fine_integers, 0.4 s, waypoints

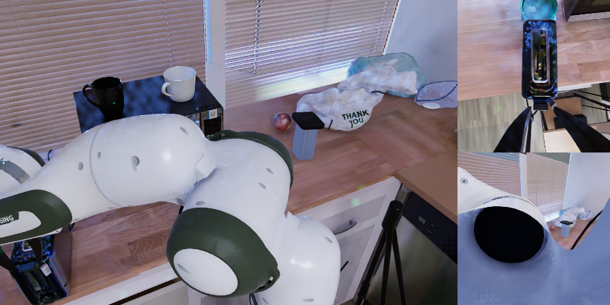R 403 380 184, 0 0 -100, -14 -99 0, 49. Camera -191 181 848, 71 -34 -62, -43 -90 0
40319,38037,18418,-31293,2225,17,4871

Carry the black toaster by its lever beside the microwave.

40665,38313,17209,-31341,2149,85,4912
